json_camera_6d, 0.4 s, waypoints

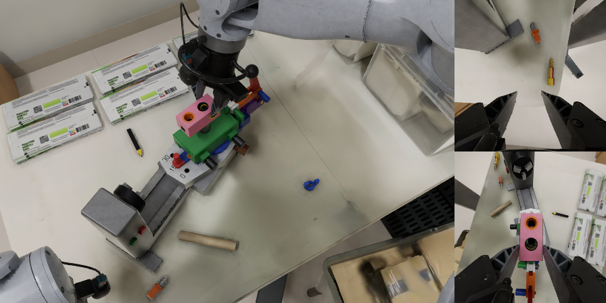R -39 -85 717, -21 58 78, -67 -67 32, 36. L -254 277 651, -9 44 89, 51 79 -34, 44. Camera 809, 0 -46 -89
{"right": {"position": [-0.039, -0.085, 0.717], "rotation": [-0.715, 0.457, -0.530, -0.668, -0.670, 0.323], "gripper": 0.036}, "left": {"position": [-0.254, 0.277, 0.651], "rotation": [0.853, -0.431, 0.294, 0.515, 0.787, -0.340], "gripper": 0.044}}

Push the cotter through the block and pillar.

{"right": {"position": [-0.039, -0.085, 0.716], "rotation": [-0.714, 0.458, -0.529, -0.668, -0.670, 0.322], "gripper": 0.000}, "left": {"position": [-0.238, 0.314, 0.661], "rotation": [0.851, -0.432, 0.297, 0.518, 0.781, -0.349], "gripper": 0.045}}
